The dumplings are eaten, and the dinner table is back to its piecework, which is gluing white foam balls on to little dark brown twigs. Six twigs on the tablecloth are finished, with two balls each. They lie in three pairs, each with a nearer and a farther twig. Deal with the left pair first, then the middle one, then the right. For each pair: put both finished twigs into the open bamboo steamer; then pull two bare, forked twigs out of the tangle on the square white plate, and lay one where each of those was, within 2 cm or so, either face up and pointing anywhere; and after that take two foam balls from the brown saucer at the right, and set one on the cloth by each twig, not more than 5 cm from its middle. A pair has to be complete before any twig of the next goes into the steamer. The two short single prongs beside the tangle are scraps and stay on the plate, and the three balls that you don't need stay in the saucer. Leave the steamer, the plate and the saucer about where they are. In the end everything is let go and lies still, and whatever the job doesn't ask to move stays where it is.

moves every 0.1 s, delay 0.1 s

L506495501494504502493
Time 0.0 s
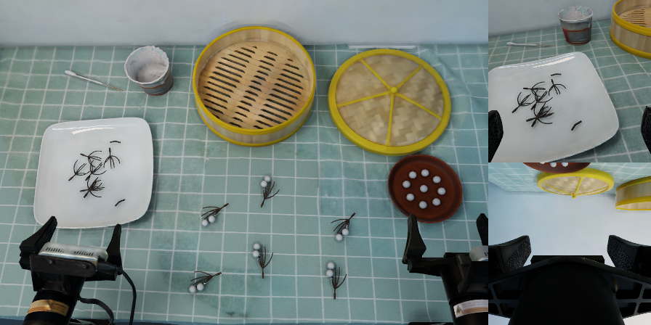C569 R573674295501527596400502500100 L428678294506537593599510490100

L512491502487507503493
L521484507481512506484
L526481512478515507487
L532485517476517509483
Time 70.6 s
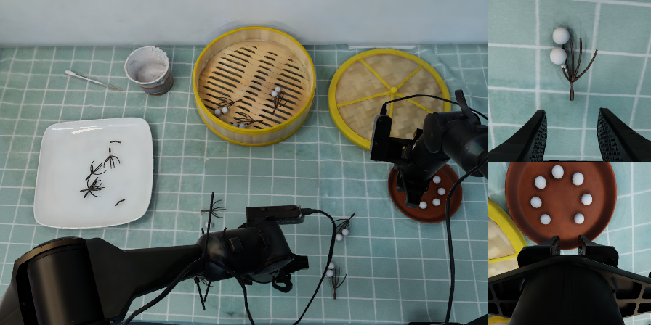C569 R569705320500600500474500403023 L501704278499600499600501503035

hold
hold
L500508499500500500495
L501517499500500500495
L501523499500500500495
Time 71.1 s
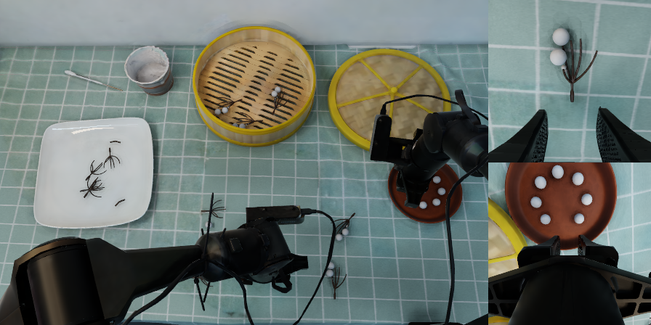C569 R569705320500600500474500403023 L501705278500600500600500503033

L500528500500499501495
L500523500499499501495
L500518500499500501495
L500512500499500501495
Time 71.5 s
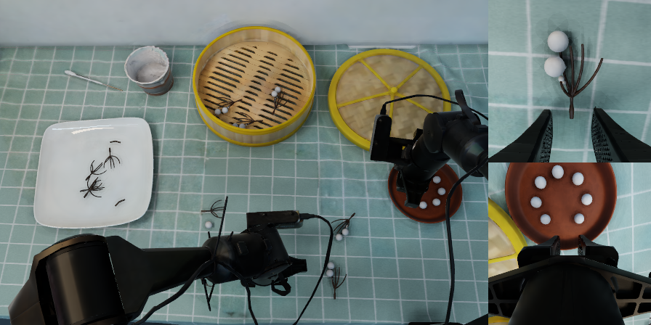C569 R569705320500600500474500403023 L501712278500600500600500504026

L499510500499500501495
L498508499499500501495
L498507499499500501495
L498506500499500501495
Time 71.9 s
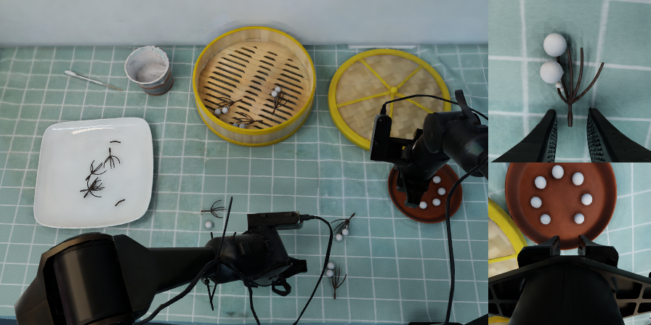C569 R569705320500600500474500403023 L501714278500600500600500504020

L499505500499500501495
L498504499499500501495
L498504499499500501495
L499503500500500501495
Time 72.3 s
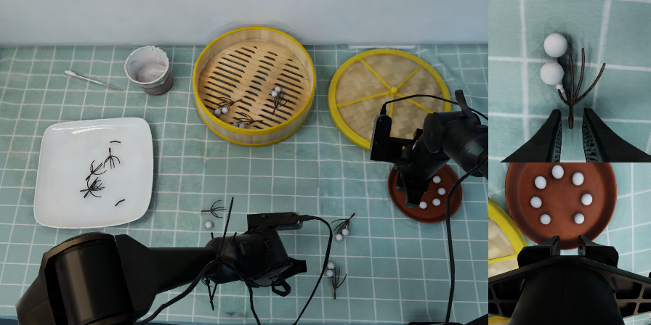C569 R569705320500600500474500403023 L501714278500600500600500504013

L499503500500500500495
L500502500500500500495
L500502500500500500495
L500502500
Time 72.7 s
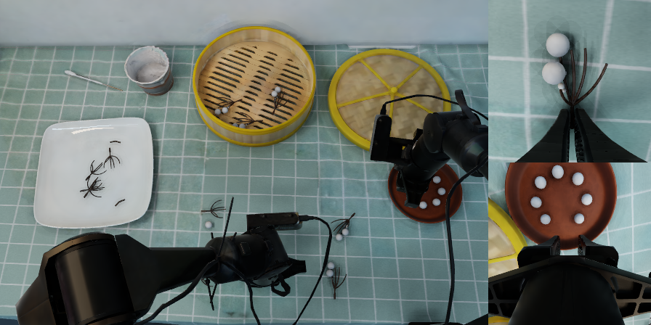C569 R569705320500600500474500403023 L501714278499600500600501504002

L500502500
L500502500
hold
L500492500500500500509
L500483500
L500474506
L500466512
L501470511
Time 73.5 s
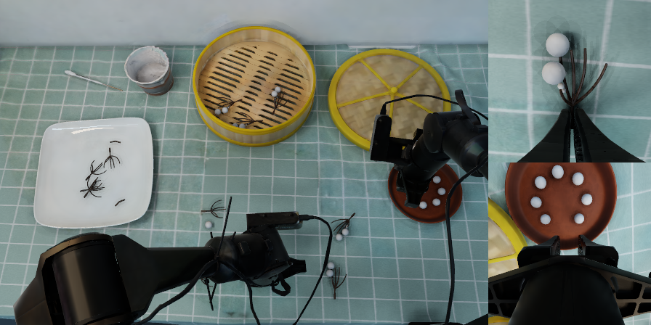C569 R569705320500600500474500403023 L501712279499600499600501504002

L501479507
L501486503
L501488501
L502488501
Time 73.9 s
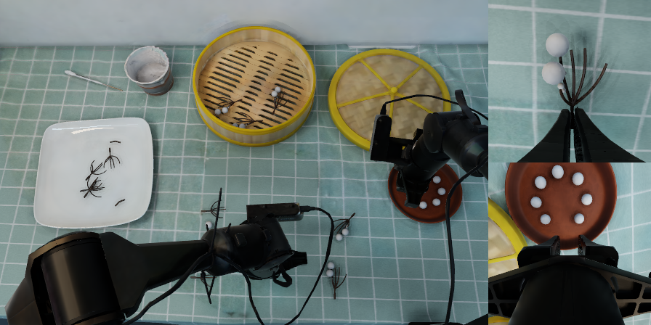C569 R569705320500600500474500403023 L501709281499600499600501504002

L502489501
L501491501
L501494501
L500497501
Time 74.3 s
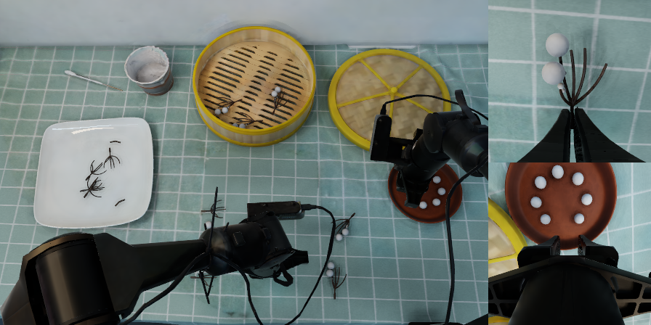C569 R569705320500600500474500403023 L501706281500600500600500503002

hold
hold
hold
L500497508
L499494517501500499500
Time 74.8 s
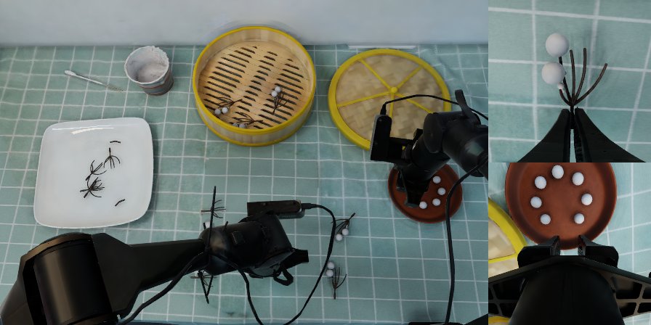C569 R569705320500600500474500403023 L501706281500600500600500503002

L498488532502500498500
L497483543503500498500
L497477556505500497500
L496475563505500497500
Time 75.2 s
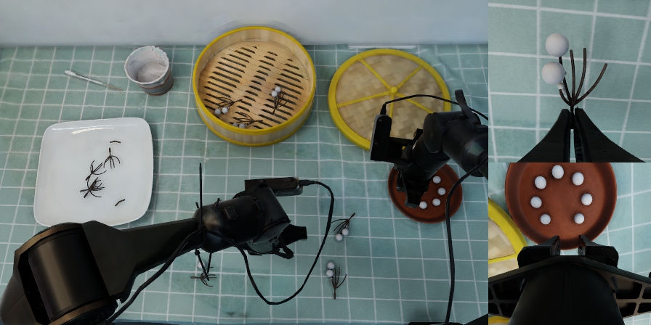C569 R569705320500600500474500403023 L501701292503600502600497504002

L495475568506501497500
L494477570506501498500
L494481570505501499500
L494485571505501499500
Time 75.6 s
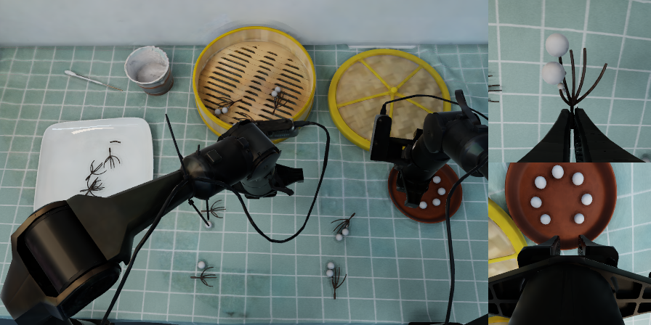C569 R569705320500600500474500403023 L501691316508599509599491505002

L493490572505501499500
L494494573505501499500
L494499573505501499500
L495503573505501498500
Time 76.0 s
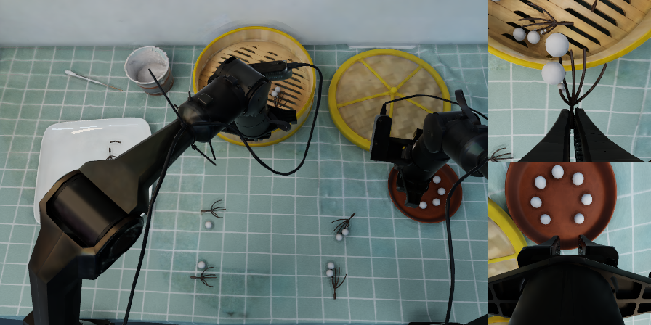C569 R569705320500600500474500403023 L499687341510598516599489504002

L496518567504501498500
L497532562503500498500
L499545540500500500500
L500552522497500501500
